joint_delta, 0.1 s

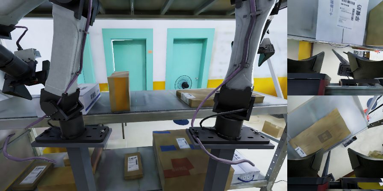R joints -43 86 79 -42 -10 -16, 297 -478 210, 58 -31 -75, -41 -91 6, 87. L joints 86 68 46 -61 46 66, 112 407 121, 73 3 -68, 23 -95 19, 86. Camera -308 3 241, 95 3 -30, 3 -100 -1

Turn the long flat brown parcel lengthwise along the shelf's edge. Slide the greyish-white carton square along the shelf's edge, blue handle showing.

R500471490495511504501 L500500500500500500501
